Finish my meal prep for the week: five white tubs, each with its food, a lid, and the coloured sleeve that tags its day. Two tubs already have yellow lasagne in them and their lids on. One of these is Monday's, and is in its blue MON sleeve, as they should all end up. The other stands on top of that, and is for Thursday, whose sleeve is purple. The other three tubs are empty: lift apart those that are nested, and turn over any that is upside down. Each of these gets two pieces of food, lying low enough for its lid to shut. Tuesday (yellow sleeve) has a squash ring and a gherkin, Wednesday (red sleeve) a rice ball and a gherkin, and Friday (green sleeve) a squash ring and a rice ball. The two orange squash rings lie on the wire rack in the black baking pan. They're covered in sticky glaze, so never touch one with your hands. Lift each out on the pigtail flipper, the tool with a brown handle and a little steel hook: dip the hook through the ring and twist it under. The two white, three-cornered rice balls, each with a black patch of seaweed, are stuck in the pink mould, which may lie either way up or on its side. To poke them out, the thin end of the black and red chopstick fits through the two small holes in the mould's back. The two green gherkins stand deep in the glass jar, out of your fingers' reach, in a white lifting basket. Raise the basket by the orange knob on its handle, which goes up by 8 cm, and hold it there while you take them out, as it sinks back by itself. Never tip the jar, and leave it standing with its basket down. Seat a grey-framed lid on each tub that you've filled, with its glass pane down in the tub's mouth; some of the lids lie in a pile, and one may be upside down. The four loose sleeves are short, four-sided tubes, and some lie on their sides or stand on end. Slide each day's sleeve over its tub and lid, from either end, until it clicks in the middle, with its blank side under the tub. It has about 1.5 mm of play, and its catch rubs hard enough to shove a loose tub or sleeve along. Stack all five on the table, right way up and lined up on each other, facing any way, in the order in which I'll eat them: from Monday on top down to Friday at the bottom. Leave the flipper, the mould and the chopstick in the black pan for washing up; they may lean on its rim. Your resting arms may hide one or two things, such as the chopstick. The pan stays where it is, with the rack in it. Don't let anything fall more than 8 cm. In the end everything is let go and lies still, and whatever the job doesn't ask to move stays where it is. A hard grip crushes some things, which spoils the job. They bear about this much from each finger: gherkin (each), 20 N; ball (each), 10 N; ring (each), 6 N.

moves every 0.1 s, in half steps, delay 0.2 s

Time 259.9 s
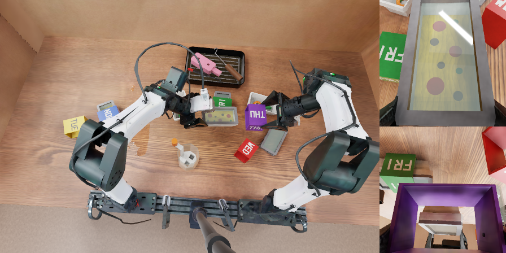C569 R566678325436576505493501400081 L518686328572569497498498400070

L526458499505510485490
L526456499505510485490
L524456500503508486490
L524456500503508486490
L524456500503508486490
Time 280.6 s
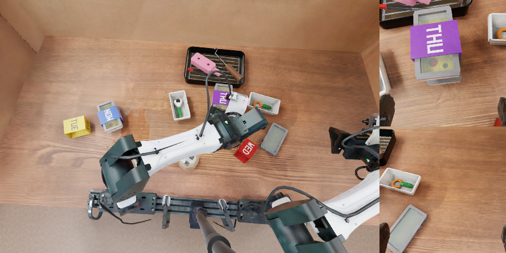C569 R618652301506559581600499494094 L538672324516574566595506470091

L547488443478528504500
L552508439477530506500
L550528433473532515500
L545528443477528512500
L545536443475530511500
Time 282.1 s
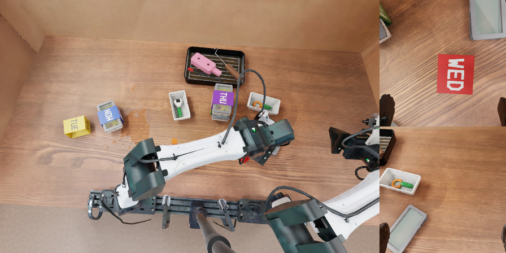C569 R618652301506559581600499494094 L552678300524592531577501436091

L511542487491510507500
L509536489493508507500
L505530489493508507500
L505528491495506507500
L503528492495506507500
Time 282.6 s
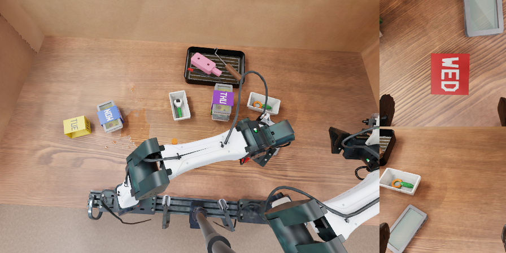C569 R618652301506559581600499494094 L554680299525593528575500434091

L503528494495506507500
L503528494495506507500
L503522494496504504500
L502512496
hold
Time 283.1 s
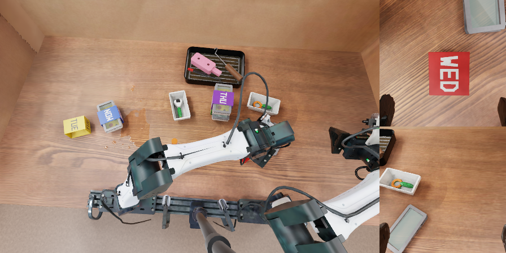C569 R618652301506559581600499494094 L554683299523594526574501433091

hold
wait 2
L500532502
L503556506498496502500
L497568506498496504500
L497566506498496504500
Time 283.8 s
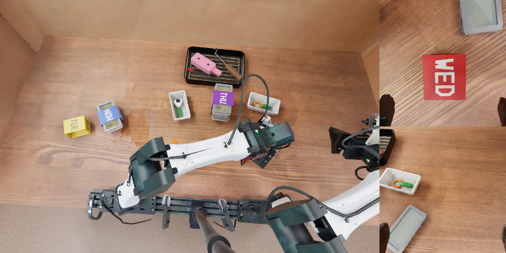C569 R618652301506559581600499494094 L556687299525593526574499432091

L492544505498494504500
L495534507498496504500
L499530510
L499532510
L495534511498496504500
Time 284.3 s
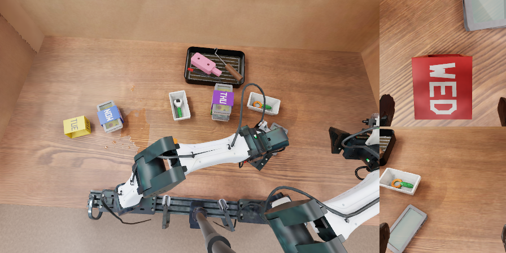C569 R618652301506559581600499494094 L557695299524593526574500432091

L493530511
L493520511
L493520511
L497520510
L497524510
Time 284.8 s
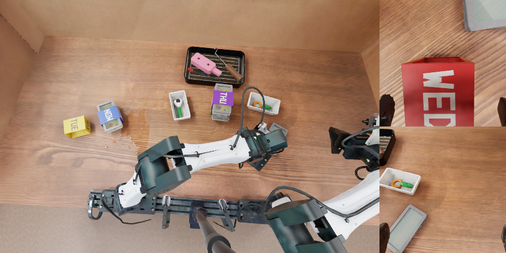C569 R618652301506559581600499494094 L557699299524594526574500432091

L495522511
L493516511
L491512509
L493510509
L491508509
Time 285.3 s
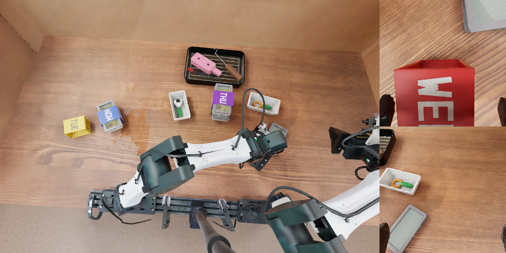C569 R618652301506559581600499494094 L558701299524594526574500432091

L495506507
L495504507
L496504504
L496502502
hold
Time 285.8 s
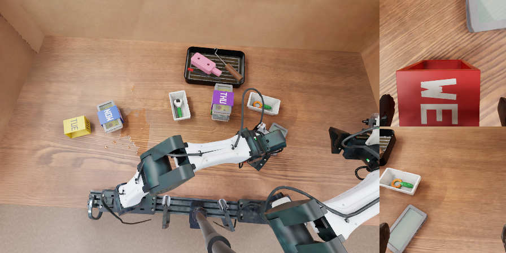C569 R618652301506559581600499494094 L557702300523594526574500433091

hold
hold
hold
L500500500500498498460
L500500500500498498460
L500498500500498498460
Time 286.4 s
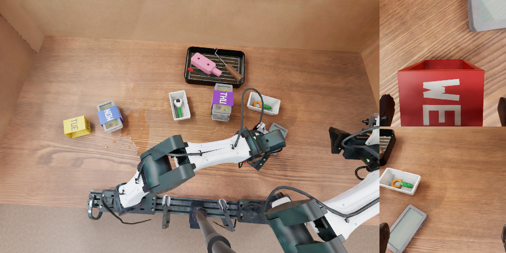C569 R618652301506559581600499494094 L557703300522594525574501433071

L502496502500498498460
L502496500500498498460
L502496500500500498460
R480522504492508503500 L502496500
R463544508483516508500 L502496500
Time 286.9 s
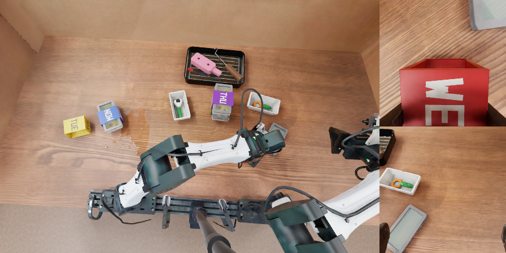C569 R618652301506559581600499494094 L556703300522594525574501433055

R452556507479520510500 L502496500
R450568503475526515500 L504484502
R452578501471532515500 L506472503
R460572498473532515500 L511466505
R464572498471536515500 L497446506
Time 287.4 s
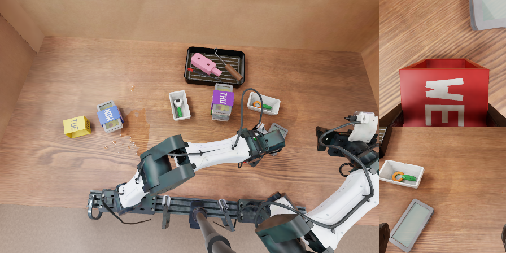C569 R608660304509568573599500487094 L556703300521594525574501433055

R462576498471538513500 L485428508503500494490
R466572497473534511500 L481424508503500494490
R467572493473538511500 L463418510505502489490
R465572495473540509500 L440426508505502489490
R469568495475536507500 L436444506503504494490
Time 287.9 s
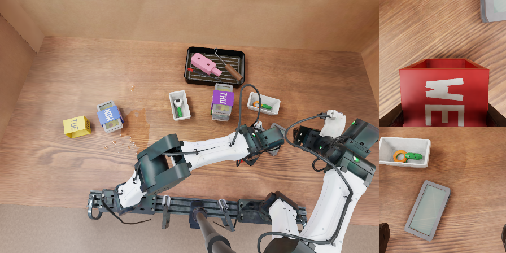C569 R598672305513580558596504474094 L552697301519595524576501435055

R471572495473538507500 L437452508506506495490
R472572497473538507500 L436458506506508495490
R470570497475536507500 L438462504504508496490
R485550491484530502500 L464462504505508493490
R491544491488526501500 L472464503505508493490
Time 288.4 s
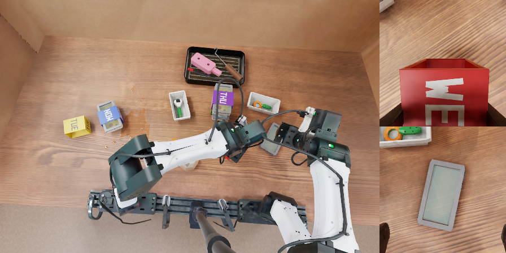C569 R588684307514590541591504459094 L536693302519595524577501436055

R493542493490520499500 L474470501504508496490
R489546495488516499500 L470470501504508498490
R491544493488514499500 L474470503504508496490
R493538493492512499500 L476472500504508496490
R493534493492510499500 L480474500504508498490
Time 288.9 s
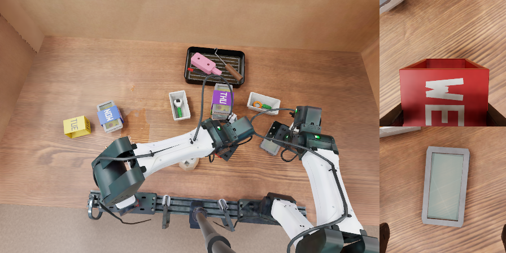C569 R586690308517593534586503450094 L530690303520595525577501436055

R493532491492508499500 L484474498504508498490
R493532493492508499500 L484474498504506498490
R493530493492508499500 L480474498504506498490
R495528490494506499500 L484476500504506498490
R497522490496504496500 L490478499504506498490
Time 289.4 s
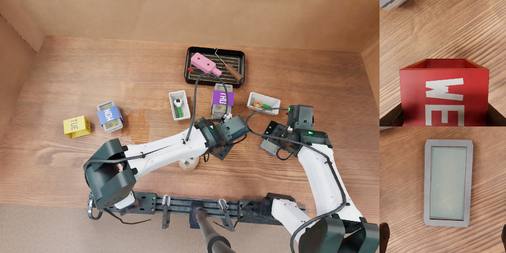C569 R584693308516594530584502446094 L527689303520595525577500436055

R499518490 L494480497504506498490
R501516490 L496480496504506498490
R501516490 L498478496504506498490
R501516490 L498478498504506498490
R501512492 L498482498504506498490
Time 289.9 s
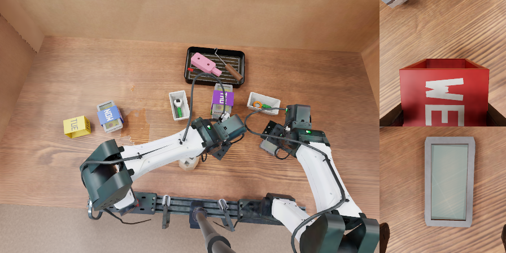C569 R584694308517594529584502445094 L526689303521595525576501436055

R502506496 L500488498
R500504498 L500494498
hold
hold
hold
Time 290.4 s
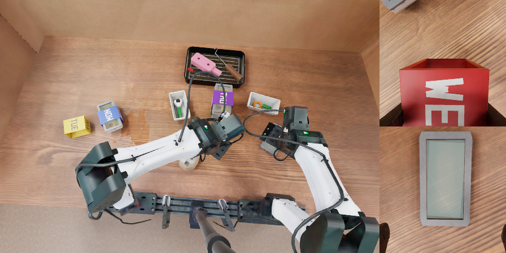C569 R584696307519594528583500445094 L525686303522594526575501434055

hold
R502530502
R505552506
R506564499
R506556497
R506544499
R504534500
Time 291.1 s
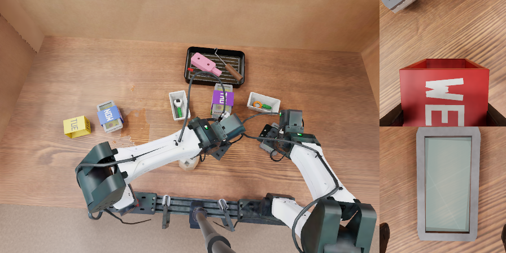C569 R584705309519594529583500445094 L525687303522594526575501434055

R506528499
R506522501
R506518499
R506512499
R506512499
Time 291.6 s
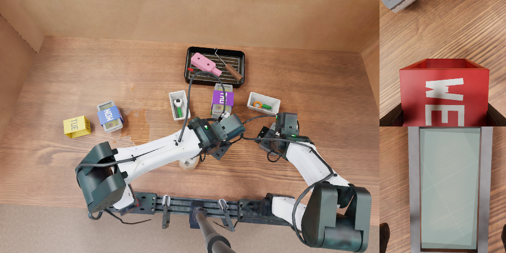C569 R585711309519594528583500445094 L525687303522594526575501434055

R506512501
R506516501
R506512501
R506506499
R504502500
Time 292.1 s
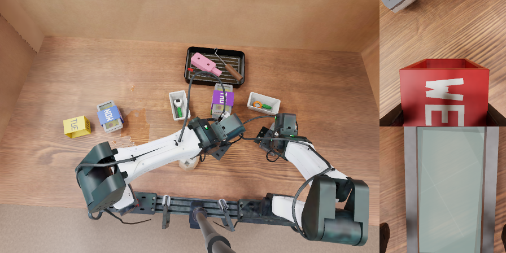C569 R585714310519594528583500445094 L525687303522594526575501434055

hold
hold
hold
hold
hold
hold
